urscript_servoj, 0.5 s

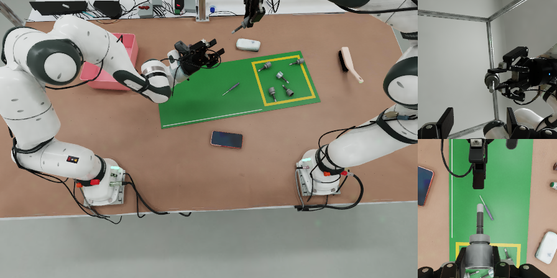R joints 17 5 23 -87 1 92 -61, 450 -150 458, -2 5 -100, 98 19 -1, 33. L joints -15 31 -27 -125 -136 87 81, 423 -45 366, 14 -83 54, -9 54 84, 64. Camera -174 26 1018, 31 -2 -95, -4 -100 1
servoj([0.2891, 0.0909, 0.3970, -1.5166, 0.0094, 1.6106, -1.0693]) # right
rq_move(161) # right
servoj([-0.2620, 0.5469, -0.4724, -2.1751, -2.3770, 1.5106, 1.4080]) # left
rq_move(71) # left

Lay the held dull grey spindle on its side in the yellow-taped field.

servoj([0.1511, 0.1980, 0.3626, -1.6122, 0.0205, 1.7136, -1.4596]) # right
rq_move(253) # right
servoj([-0.2621, 0.5470, -0.4724, -2.1751, -2.3770, 1.5106, 1.4090]) # left
